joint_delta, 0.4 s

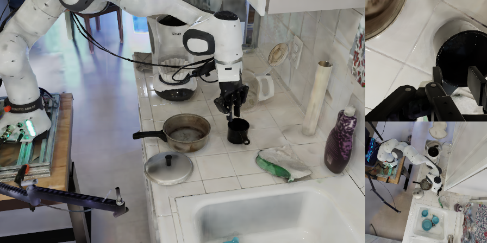R joints 2 44 -33 -77 25 122 28, 711 -290 110, 12 -7 -99, 87 49 7, 28. Camera 351 -1324 870, 14 80 -59, 98 -18 0

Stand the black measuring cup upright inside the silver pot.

R492531518467521571478499
